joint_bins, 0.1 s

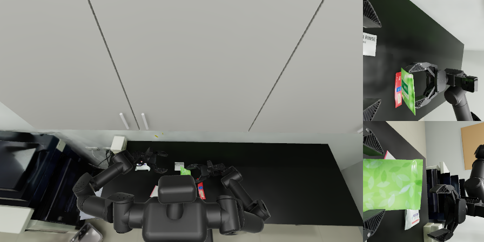R joints 0 -42 26 -99 -25 -5 69, 298 -48 127, -14 96 -25, 99 12 -7, 88. L joints -37 64 -61 -109 45 9 -46, 363 71 167, 0 -90 -43, -99 -5 11, 108. Camera -97 -40 1403, 55 3 -83, 2 -100 -1

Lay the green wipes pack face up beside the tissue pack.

125 143 130 141 121 122 130 181 141 128 130 139 139 99 119 255
